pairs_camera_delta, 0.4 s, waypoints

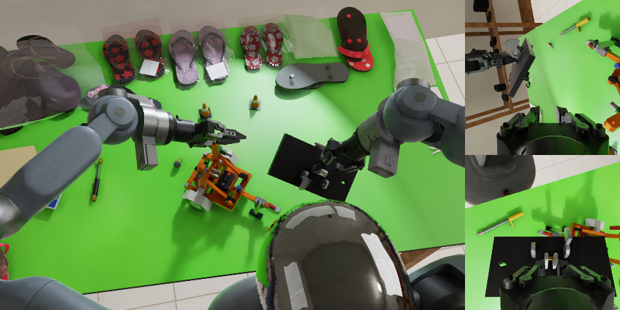R 193 35 1054, -40 36 84, -89 -37 -26, 18. L 14 -37 1068, 84 10 53, -53 29 80, 25. Camera 1206, 0 -44 -90

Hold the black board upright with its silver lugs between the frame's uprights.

R: position x=+0 y=+0 z=+0 rotation rx=+0.1 ry=+0.1 rz=-0.1 grip=-18 | L: position x=+75 y=-2 z=-13 rotation rx=+11.7 ry=+16.0 rz=+18.9 grip=-1
